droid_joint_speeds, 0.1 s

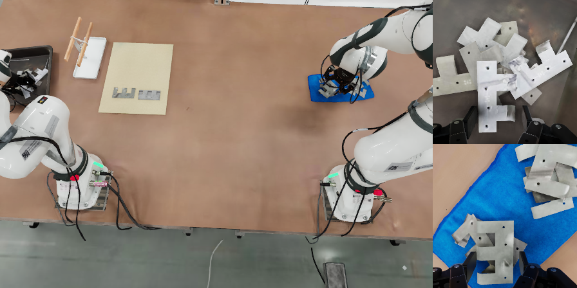R joints 6 12 -4 -149 27 162 19, 434 -512 29, 1 13 -99, -68 -72 -11, 63. L joints 70 22 -24 -143 -7 172 24, 362 867 17, 21 -2 -98, 51 -85 12, 64. Camera -285 1 1067, 37 0 -93, 4 -100 2

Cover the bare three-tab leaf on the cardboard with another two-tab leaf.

[0.00, 0.00, 0.00, 0.01, -0.01, -0.01, 0.01, 0.29, 0.00, 0.00, -0.01, 0.00, -0.01, -0.01, 0.00, 0.29]
